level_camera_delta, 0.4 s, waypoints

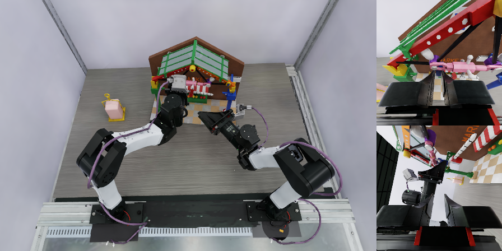R 38 753 481, -64 -15 75, 0 98 19, 29. L -49 744 610, 7 1 100, 100 -1 -7, 15. Camera 966, -2 87 50, 100 2 0

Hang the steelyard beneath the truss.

R500500500500501499499 L500501500500500500512
